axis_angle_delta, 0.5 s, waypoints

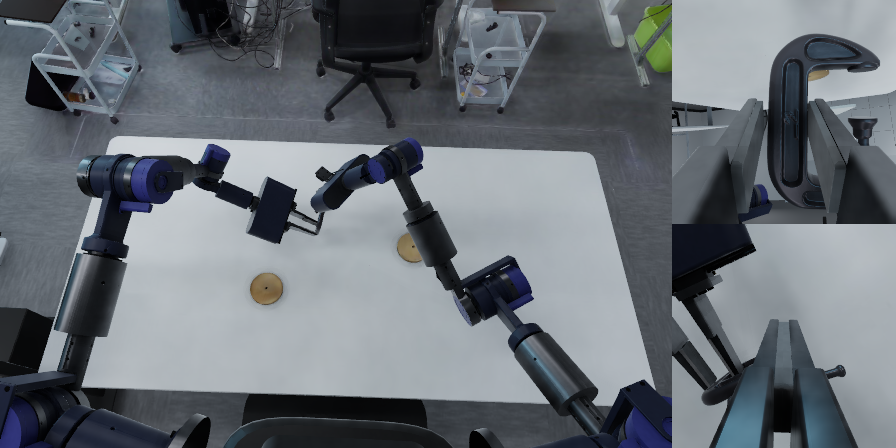R 609 68 203, 30 41 -86, 81 -59 0, 0. L 548 88 111, -13 -87 -48, 97 -20 11, 23. Camera 17 15 1236, 44 1 -90, 5 -100 1

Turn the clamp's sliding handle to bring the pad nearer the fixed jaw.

right position: -1.7 -2.4 -0.5; rotation: -0.83 0.14 0.54 0.3
left position: 0.2 0.0 0.1; rotation: -0.10 -0.99 0.03 0.2; gripper: 0.0
